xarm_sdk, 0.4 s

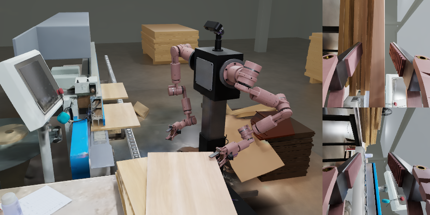R 259 -60 46, 70 71 12, -9 -8 99, 44. L 224 469 128, 94 34 -2, 2 1 100, 45. Camera 935 1679 923, -32 -88 -34, -94 34 0
right.set_servo_cartesian([259.3, -60.5, 46.3, 83.3, 0.4, 135.4])
right.set_gripper_position(456)
left.set_servo_cartesian([224.1, 469.0, 127.8, 91.3, 0.4, 109.8])
left.set_gripper_position(473)

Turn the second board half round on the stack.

right.set_servo_cartesian([259.3, -61.3, 48.2, 83.4, 0.4, 135.3])
right.set_gripper_position(467)
left.set_servo_cartesian([243.6, 475.5, 126.5, 90.1, 0.4, 109.7])
left.set_gripper_position(2)
